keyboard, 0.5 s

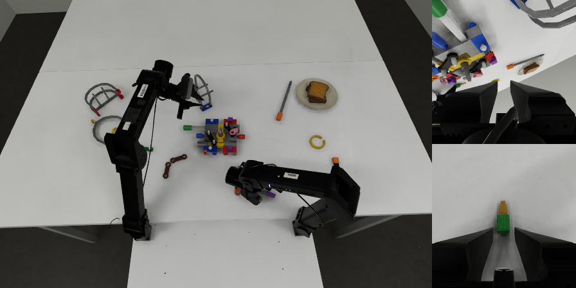R 176 887 366, 42 75 51, 77 1 -64, 29. L -77 751 604, 77 63 12, 19 -40 90, 19. Camera 908, -2 87 49, 100 2 0

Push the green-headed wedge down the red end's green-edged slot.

R> d3 f6 w4 x29 L> x1
